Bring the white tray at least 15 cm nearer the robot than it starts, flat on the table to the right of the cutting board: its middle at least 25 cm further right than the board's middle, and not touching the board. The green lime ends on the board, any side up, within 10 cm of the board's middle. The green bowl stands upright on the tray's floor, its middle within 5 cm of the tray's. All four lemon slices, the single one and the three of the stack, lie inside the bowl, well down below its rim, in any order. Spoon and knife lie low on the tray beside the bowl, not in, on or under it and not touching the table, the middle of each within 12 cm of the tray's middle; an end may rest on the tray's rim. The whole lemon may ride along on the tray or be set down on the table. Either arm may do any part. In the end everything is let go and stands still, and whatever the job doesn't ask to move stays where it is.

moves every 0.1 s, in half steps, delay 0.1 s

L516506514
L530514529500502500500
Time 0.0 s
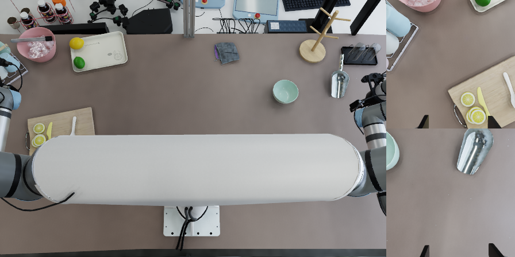C570 R702848401495600502598504520088 L298832410502600503596499474087

L564528560500506500500
L591540584500508500500
L620552610500512502500
L640560627500514502500
L652566639498518502500
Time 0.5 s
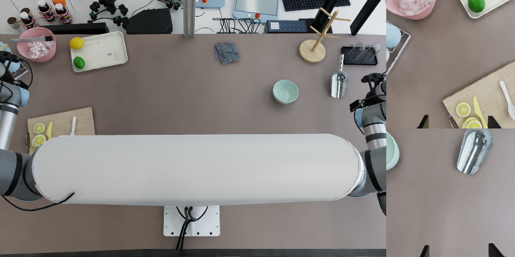C570 R702848401495600502598504520088 L307836419502600502596499471087

L661570644498520502500
L665572647498522502500
L667572649498522502500
L667572649500524502500
L667572649500524502500
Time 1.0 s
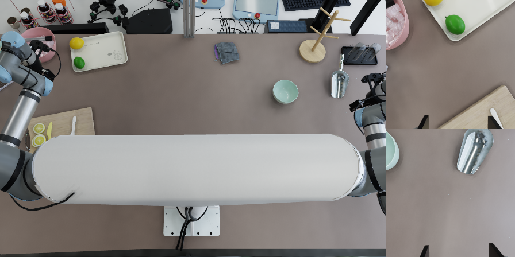C570 R702848401495600502598504520088 L330847441501600501592500461087

L669572649500524502500
L669572649498524502500
L669572649498522500500
L669572649498522500500
L660568640498518500500
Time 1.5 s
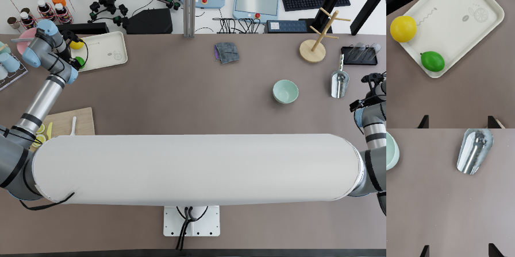C570 R702848401495600502598504520088 L355857463500600501587500450087

L651564631500516500500
L631556614500512502500
L613548597500510502500
L588536575500506500500
L568528558
